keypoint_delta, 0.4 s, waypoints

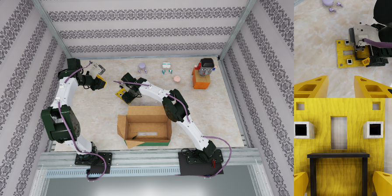R -126 938 549, -31 91 27, 66 0 75, 75. L -265 758 541, 56 70 45, 67 -7 -74, 29. Camera 956, -1 87 49, 100 1 0

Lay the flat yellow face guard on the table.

R510469490496500495504501501 L501499499501500498495500505
